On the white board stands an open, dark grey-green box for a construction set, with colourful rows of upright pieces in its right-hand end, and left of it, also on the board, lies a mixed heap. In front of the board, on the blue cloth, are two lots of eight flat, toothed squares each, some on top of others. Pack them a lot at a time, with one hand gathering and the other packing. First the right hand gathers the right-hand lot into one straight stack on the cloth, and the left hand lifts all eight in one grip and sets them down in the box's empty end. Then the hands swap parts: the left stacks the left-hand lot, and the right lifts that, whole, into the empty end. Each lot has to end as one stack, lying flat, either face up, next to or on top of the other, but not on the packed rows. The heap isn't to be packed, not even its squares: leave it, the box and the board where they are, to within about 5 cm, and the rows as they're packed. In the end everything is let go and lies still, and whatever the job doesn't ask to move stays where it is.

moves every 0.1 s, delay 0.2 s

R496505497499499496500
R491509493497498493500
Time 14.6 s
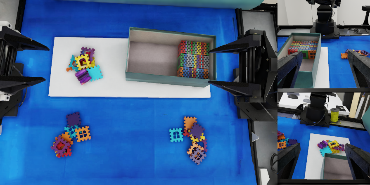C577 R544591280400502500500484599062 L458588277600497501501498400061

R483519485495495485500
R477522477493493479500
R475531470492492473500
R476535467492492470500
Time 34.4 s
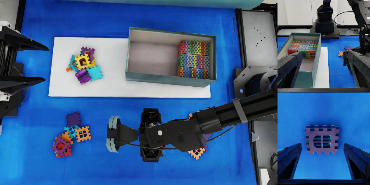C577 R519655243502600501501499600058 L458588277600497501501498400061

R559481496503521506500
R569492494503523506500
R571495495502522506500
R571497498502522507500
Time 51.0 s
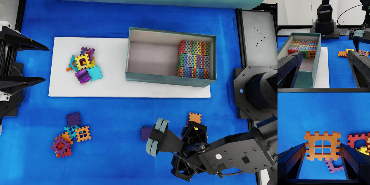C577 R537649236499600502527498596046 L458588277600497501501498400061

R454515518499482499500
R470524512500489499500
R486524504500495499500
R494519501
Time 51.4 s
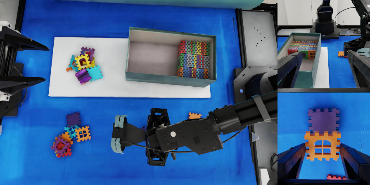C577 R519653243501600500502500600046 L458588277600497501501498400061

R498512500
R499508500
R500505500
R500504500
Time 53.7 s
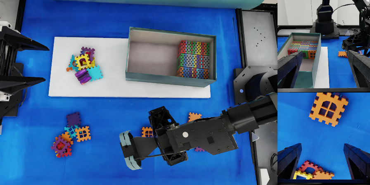C577 R529647243501600503457497590058 L458588277600497501501498400061

R549497496505453498500
R549498496505453498500
R549499495505454497500
R547501496505456496500
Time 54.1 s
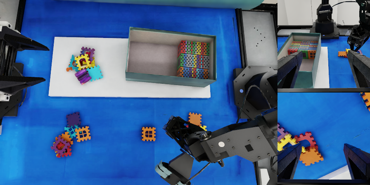C577 R545646243499600508414495550058 L458588277600497501501498400061

R545503497505458496500
R532514500504471497500
R520523502502484498500
R510518504501493498500
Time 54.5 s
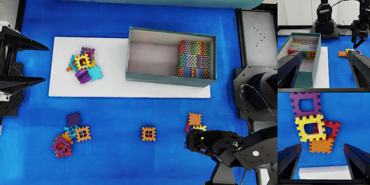C577 R560647242498599512400498500058 L458588277600497501501498400061

R507511503501497498500
R505506502
R505506502
R506506503502499498500
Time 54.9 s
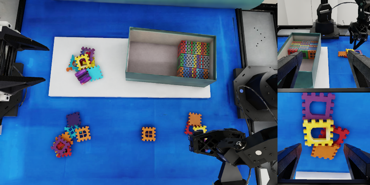C577 R562651242496599512401497490058 L458588277600497501501498400061

R506506503502499498500
R504504501
R502502500
R502501499
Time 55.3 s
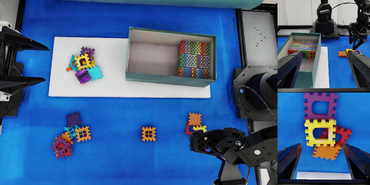C577 R563652243498599513401499490058 L458588277600497501501498400061

R502501500
hold
hold
hold
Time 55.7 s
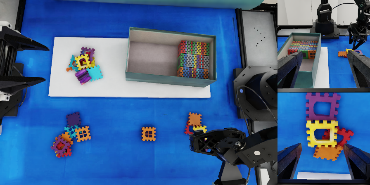C577 R564652243498599514401499489058 L458588277600497501501498400061

hold
R500514502
R501527504501500499500
R500525505
R500517505
R499508503
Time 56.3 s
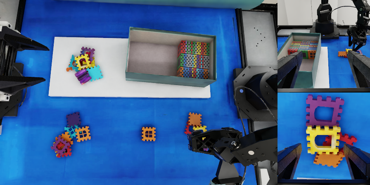C577 R564657243498599514401500488058 L458588277600497501501498400061

R499503502
R499501502
R499500502
R499501502
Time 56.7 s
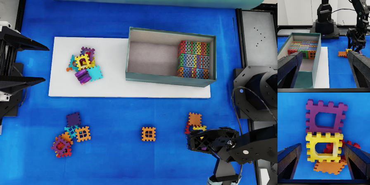C577 R564661244499599515401500488058 L458588277600497501501498400061

R499501503
R498500502500501501493
R499500502501501500493
R499500501500500500484
R499500500500500500487
R499500499500500500493
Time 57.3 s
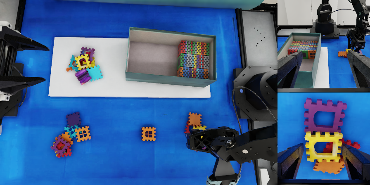C577 R564661244498599515401500488050 L458588277600497501501498400061

R500500499500500500494
R500500500500500500494
R500500500500500500504
R500493499
R500487499
R499478497
R497471495
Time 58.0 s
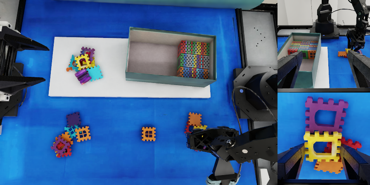C577 R565660245500599516401502489046 L458588277600497501501498400061

R497478494
R496487495
R497493496
R496493495498499502500
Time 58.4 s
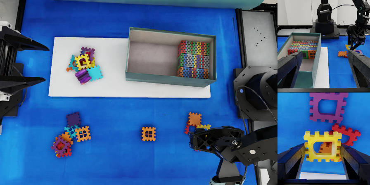C577 R565655245500599517401502490046 L458588277600497501501498400061

R496493495498499502500
R496494495498499502500
R498496496
R498498497
